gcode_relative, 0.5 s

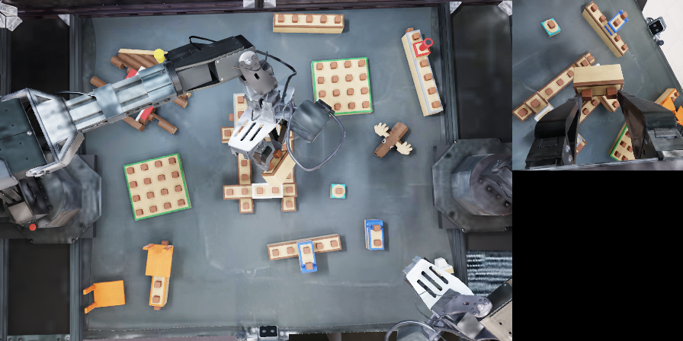R -178 -291 140, -1 -1 -100, -71 -70 1, 57. L 62 -10 172, -60 -21 -77, -73 53 42, 45. Camera -8 15 856, 7 1 -100, -3 -100 -1

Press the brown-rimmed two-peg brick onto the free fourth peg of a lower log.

T1 G91 G1 X0.0 Y0.0 Z0.0 A0.0 B0.0 C0.0 S58.2
T2 G91 G1 X-41.7 Y34.6 Z5.3 A27.9 B-18.7 C2.6 S0.0
